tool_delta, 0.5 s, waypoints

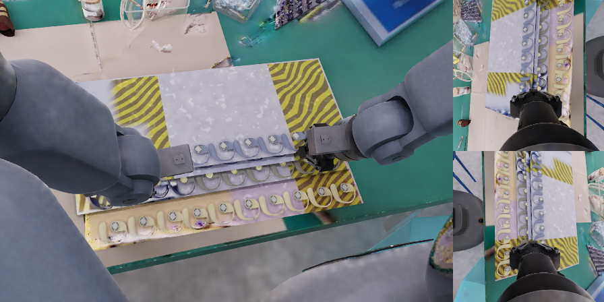R 252 820 449, -19 92 34, -17 -37 91, 0. L -64 819 380, 2 92 39, 25 37 -89, 0. Camera 861, 10 87 48, 99 -12 0

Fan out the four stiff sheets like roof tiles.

R500536513500500500500 L500466514500500500500
